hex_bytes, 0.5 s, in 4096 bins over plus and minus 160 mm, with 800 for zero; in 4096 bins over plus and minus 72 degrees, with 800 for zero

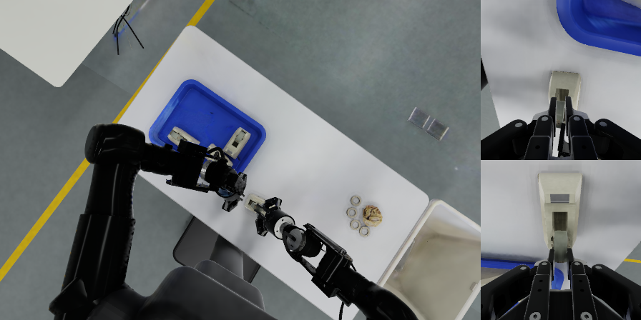R 66 910 -139, -38 91 19, -44 0 -90, 18. L 0 891 -94, 23 93 -30, 44 17 88, 12. Camera 1003, 0 100 3, 100 0 0

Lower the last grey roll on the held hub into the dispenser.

8247EE82F800800800FFF7838028C380D7FE7FD2CC
